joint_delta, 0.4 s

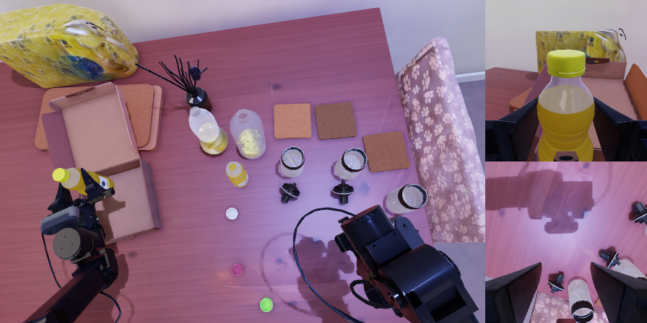R joints 29 100 108 -96 -2 92, 266 -147 216, 3 6 -100, 88 47 5, 56. L joints 22 110 40 69 0 -1, 449 499 160, 92 40 2, 40 -92 1, 53. Camera 298 -5 851, 25 12 -96, 1 -99 -12

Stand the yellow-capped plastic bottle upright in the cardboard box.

R499498501501503498500 L501527495535500498459
